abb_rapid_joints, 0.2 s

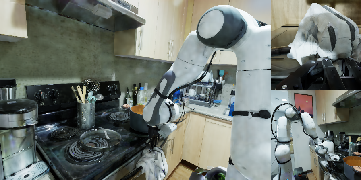R joints -6 7 -16 -152 2 159 -21, 393 -165 -42, 0 0 -100, 6 100 0, 20. Camera 77 464 432, 58 -79 -17, -80 -60 6
MoveAbsJ [-6.1,6.6,-16.4,-151.6,1.8,158.7,-21.4], vmax, fine, tool0;
g_MoveTo 19.8;

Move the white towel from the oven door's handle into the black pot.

MoveAbsJ [-5.6,0.0,-17.7,-151.8,-2.4,152.4,-18.5], vmax, fine, tool0;
g_MoveTo 0.0;
